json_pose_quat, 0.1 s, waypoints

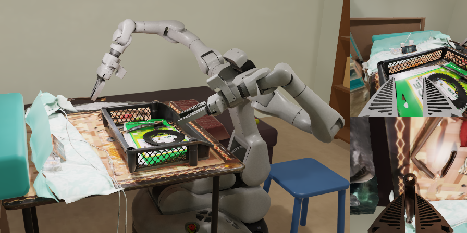R 583 -412 91, 50 0 -87, -4 100 -3, 25. L 351 258 178, 80 -38 -46, -43 -90 0, 68. Camera 879 1625 720, -32 -88 -34, -94 34 0
{"right": {"position": [0.583, -0.412, 0.091], "rotation": [0.258, -0.025, 0.966, -0.007], "gripper": 0.025}, "left": {"position": [0.351, 0.258, 0.178], "rotation": [0.113, 0.835, -0.187, 0.505], "gripper": 0.068}}

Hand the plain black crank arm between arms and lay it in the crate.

{"right": {"position": [0.626, -0.335, 0.139], "rotation": [0.335, -0.159, 0.929, -0.014], "gripper": 0.000}, "left": {"position": [0.351, 0.257, 0.178], "rotation": [0.110, 0.835, -0.185, 0.506], "gripper": 0.070}}
